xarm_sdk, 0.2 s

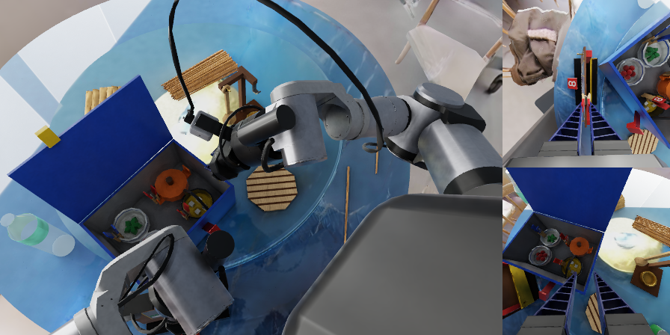R 454 -153 205, 61 26 -75, 39 -92 0, 34. L 303 93 146, 17 20 -97, 82 -58 3, 15. Camera 161 37 825, 31 -34 -89, -74 -67 0
right.set_servo_cartesian([453.7, -152.9, 205.1, -179.7, -41.2, 22.8])
right.set_gripper_position(276)
left.set_servo_cartesian([303.5, 92.6, 145.8, 178.2, -15.1, 55.3])
left.set_gripper_position(124)

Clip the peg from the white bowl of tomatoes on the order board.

right.set_servo_cartesian([442.8, -198.4, 188.9, -180.7, -38.7, 26.0])
right.set_gripper_position(279)
left.set_servo_cartesian([302.2, 93.9, 146.7, 178.9, -15.2, 55.1])
left.set_gripper_position(277)
